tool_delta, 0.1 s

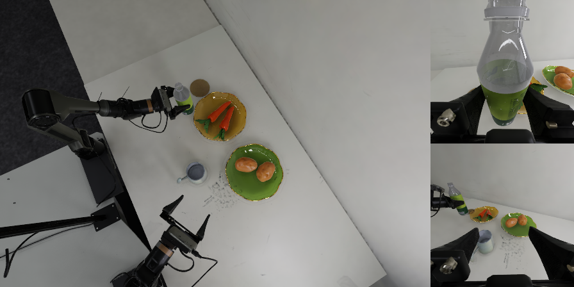R -71 710 -24, 56 25 79, 82 -2 -57, 99. L -126 777 399, 91 26 33, 34 1 -94, 62. Camera 955, 0 96 26, 100 0 0

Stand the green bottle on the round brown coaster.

R500500500500500500501 L500476516505498498459
